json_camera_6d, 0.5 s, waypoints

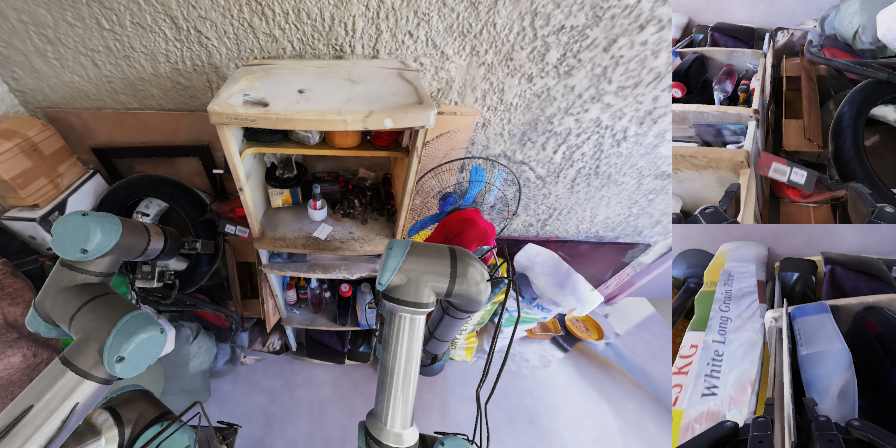R 197 345 1157, 4 25 97, -100 -6 6, 25. L -368 60 710, 3 14 99, -100 -3 3, 87. Camera 705, 0 -70 -71
{"right": {"position": [0.197, 0.345, 1.157], "rotation": [-0.077, 0.966, -0.245, -0.996, -0.063, 0.062], "gripper": 0.025}, "left": {"position": [-0.368, 0.060, 0.710], "rotation": [-0.037, 0.989, -0.143, -0.999, -0.032, 0.031], "gripper": 0.087}}

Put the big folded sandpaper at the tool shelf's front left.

{"right": {"position": [0.197, 0.337, 1.148], "rotation": [-0.077, 0.967, -0.244, -0.996, -0.063, 0.061], "gripper": 0.000}, "left": {"position": [-0.368, 0.060, 0.710], "rotation": [-0.043, 0.989, -0.144, -0.999, -0.039, 0.030], "gripper": 0.088}}
